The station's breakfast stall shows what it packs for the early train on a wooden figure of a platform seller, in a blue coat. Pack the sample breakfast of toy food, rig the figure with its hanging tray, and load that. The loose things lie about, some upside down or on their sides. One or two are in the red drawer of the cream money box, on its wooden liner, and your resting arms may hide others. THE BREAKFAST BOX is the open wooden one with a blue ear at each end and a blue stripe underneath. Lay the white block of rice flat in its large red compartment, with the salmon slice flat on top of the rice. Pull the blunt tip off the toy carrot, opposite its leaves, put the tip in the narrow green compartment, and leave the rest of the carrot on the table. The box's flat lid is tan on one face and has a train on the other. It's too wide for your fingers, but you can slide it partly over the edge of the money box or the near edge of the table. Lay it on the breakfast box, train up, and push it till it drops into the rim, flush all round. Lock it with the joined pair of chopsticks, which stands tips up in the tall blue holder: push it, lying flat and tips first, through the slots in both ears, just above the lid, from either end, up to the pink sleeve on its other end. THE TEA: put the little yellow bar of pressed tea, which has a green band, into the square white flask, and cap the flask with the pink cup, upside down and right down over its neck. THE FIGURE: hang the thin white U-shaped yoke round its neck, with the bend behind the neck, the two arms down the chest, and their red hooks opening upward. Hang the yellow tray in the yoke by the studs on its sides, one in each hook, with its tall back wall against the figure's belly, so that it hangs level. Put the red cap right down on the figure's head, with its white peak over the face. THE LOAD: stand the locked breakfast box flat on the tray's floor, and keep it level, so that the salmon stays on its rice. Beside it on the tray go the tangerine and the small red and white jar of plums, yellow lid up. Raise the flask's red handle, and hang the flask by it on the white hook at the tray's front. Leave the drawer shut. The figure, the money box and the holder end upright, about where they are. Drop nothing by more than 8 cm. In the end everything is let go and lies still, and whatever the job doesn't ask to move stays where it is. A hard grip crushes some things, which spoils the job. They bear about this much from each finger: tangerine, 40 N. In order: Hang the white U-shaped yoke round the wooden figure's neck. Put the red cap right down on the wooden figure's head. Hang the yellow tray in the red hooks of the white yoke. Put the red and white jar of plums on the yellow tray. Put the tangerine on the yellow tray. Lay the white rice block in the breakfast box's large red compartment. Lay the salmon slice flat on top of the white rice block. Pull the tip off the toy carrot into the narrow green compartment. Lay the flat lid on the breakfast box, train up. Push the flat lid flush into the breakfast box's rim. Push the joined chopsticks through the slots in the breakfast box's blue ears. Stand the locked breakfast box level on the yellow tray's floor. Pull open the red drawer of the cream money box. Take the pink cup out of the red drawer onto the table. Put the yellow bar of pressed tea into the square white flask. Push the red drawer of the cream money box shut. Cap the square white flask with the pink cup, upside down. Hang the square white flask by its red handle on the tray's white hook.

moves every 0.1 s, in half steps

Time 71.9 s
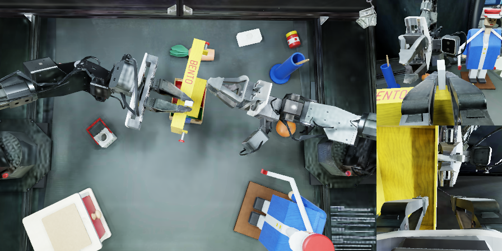C583 R514643289403500524501600501032 L508640277597502475475497403008

R500494500 L501498506
R500496500 L501500504
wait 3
R494500499
R490500500
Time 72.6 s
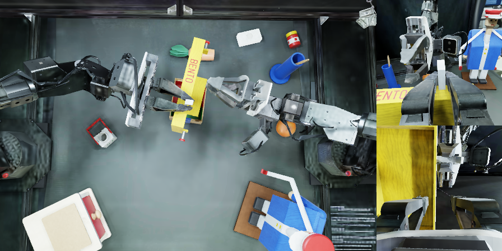C583 R514642289403500524500600501032 L508640277597502476476497403008

R475506502
R467512503498500500500
R471512501
R474512500
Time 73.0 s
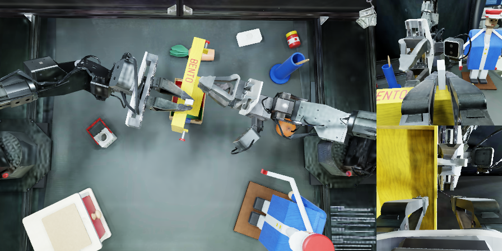C583 R509643290403499525499600500032 L508640277597502476476497403008

R478512500
R480510501
R482510501498498498500
R482508501
